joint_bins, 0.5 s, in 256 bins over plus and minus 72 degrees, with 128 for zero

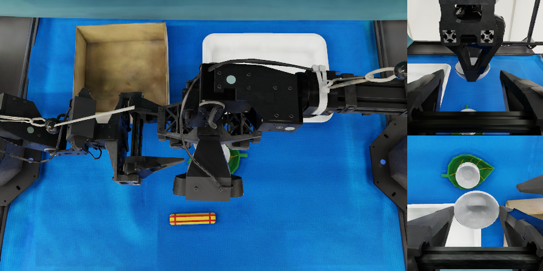R joints 0 22 -25 1 94 -90, 0 -3 212, -1 0 -100, 1 100 0, 55. L joints -1 -8 59 -1 -53 0, -2 49 220, 1 -100 2, -100 -1 0, 69. Camera -167 5 798, 28 0 -96, 2 -100 0

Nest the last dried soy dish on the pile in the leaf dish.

124 120 153 128 112 137 50 129 98 151 130 135 127 255
